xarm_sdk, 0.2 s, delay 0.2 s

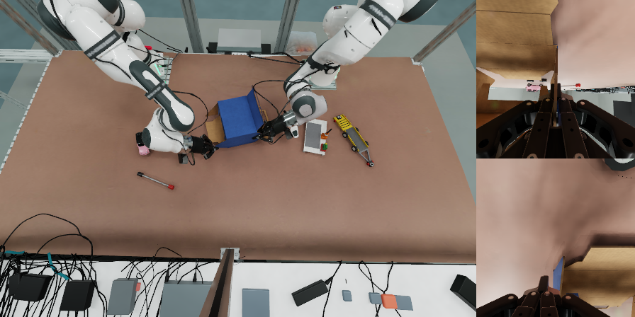R 494 -85 58, -18 61 -77, -97 -26 2, 0. L 432 110 68, 21 -80 -56, 96 28 -3, 4. Camera 839 28 932, -32 0 -95, -2 100 1
right.set_servo_cartesian([494.4, -84.8, 57.7, 178.4, 39.8, -75.9])
right.set_gripper_position(0)
left.set_servo_cartesian([432.2, 110.4, 68.4, -176.4, 56.2, 109.1])
left.set_gripper_position(37)

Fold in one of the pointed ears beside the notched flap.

right.set_servo_cartesian([441.4, -77.4, 52.4, 179.8, 40.2, -75.0])
left.set_servo_cartesian([432.0, 110.3, 68.4, -176.4, 56.1, 109.1])
left.set_gripper_position(0)
